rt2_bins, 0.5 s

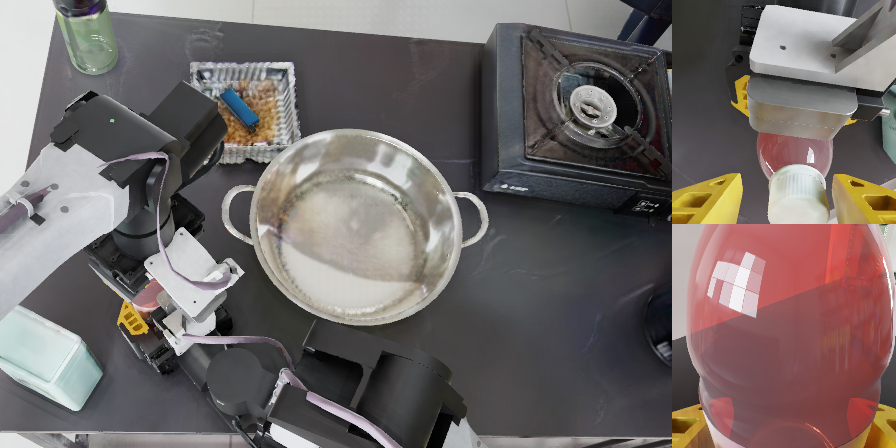R 287 115 35, 77 63 -8, 63 -77 1, 56. L 286 106 139, 0 -1 -100, -75 66 0, 46. Camera 8 24 861, 41 -15 -90, -5 -99 14

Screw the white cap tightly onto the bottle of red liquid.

0 128 128 127 128 128 128 25 128 129 142 129 128 130 109
